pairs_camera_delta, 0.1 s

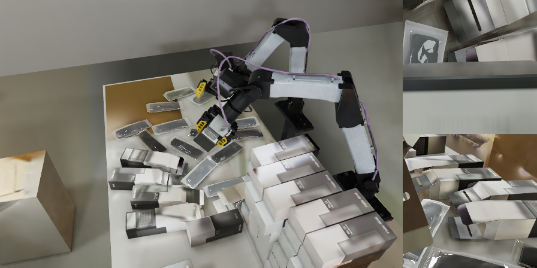R 38 -130 1157, -44 68 -59, -89 -43 17, 94. L 24 6 966, -59 67 45, -77 -63 -8, 63. Camera 859, 0 -74 -68

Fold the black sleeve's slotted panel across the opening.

R: position x=-11 y=+10 z=+10 rotation rx=-5.6 ry=-4.4 rz=+1.8 grip=+1 | L: rotation rx=+0.0 ry=+0.0 rz=+0.1 grip=-2
